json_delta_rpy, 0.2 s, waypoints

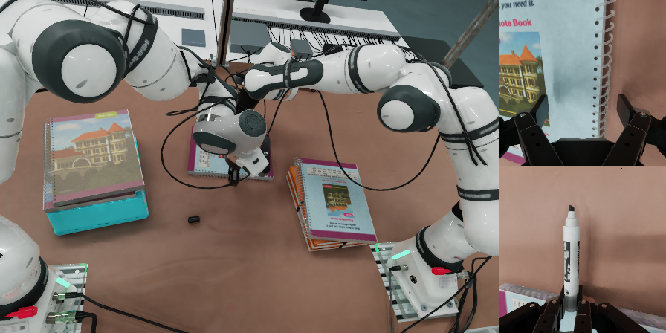R 569 -5 22, -2 32 -95, -11 -94 -32, 16. L 358 16 24, 30 -3 -95, -95 11 -30, 79. Camera -251 201 865, 58 -23 -78, -14 -97 18

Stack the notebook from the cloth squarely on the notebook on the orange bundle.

{"right": {"position": {"x": -6.0, "y": -3.0, "z": 1.6}, "rotation": {"roll": -0.4, "pitch": 0.0, "yaw": -0.1}, "grip": 0.00}, "left": {"position": {"x": 0.0, "y": -0.1, "z": 0.0}, "rotation": {"roll": -0.1, "pitch": -0.2, "yaw": 0.1}}}
